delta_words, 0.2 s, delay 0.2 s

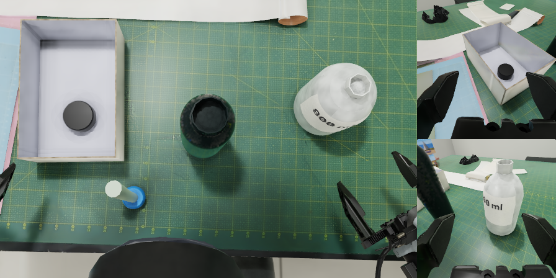R 245 628 20, -46 23 85, 89 9 46, 82. L -264 634 45, 48 38 79, 85 2 -52, 82. Camera 784, 5 99 10, 100 -5 0

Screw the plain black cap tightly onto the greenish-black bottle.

R left 22 down 2 away 6 tipaway 2 ccw 3 L right 12 down 8 away 21 tipnear 4 cw 7 tipleft 6 close 6
